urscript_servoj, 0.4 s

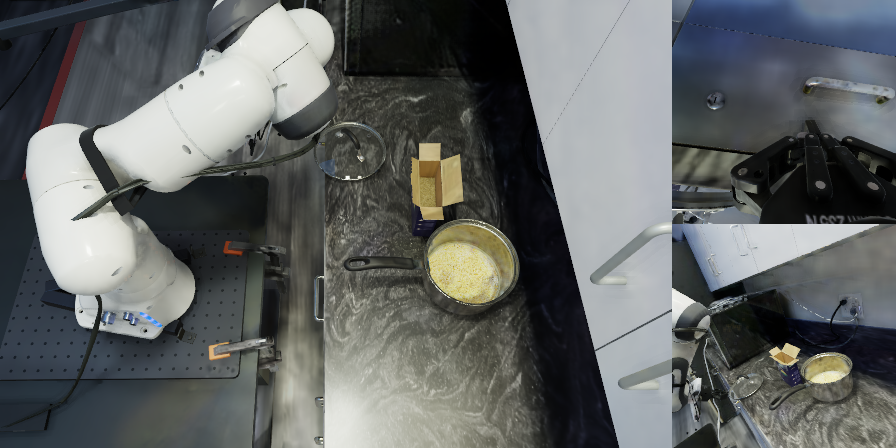R joints 24 67 47 -117 -121 97 140, 319 479 -68, 77 -3 -64, -5 99 -11, 0. Camera 334 -343 938, 1 47 -88, 100 -3 0
servoj([0.4131, 1.1751, 0.8139, -2.0389, -2.1050, 1.6927, 2.4363])
rq_move(255)

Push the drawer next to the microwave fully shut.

servoj([0.4077, 1.1798, 0.8238, -2.0326, -2.1026, 1.6879, 2.4437])
rq_move(254)
